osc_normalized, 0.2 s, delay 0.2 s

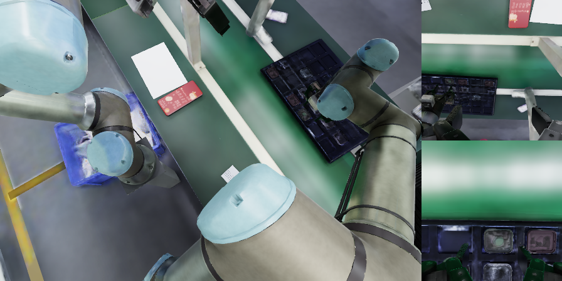R 656 62 70, 0 0 -100, 5 100 0, 66. L 375 315 425, 49 -2 -87, 0 100 -3, 88. Camera 175 11 765, 14 22 -96, 84 -54 0

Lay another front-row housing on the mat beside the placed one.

[-0.004, -0.005, -0.005, 0.000, 0.000, 0.000, -0.51, 0.000, 0.000, 0.000, 0.000, 0.000, 0.000, -1.00]
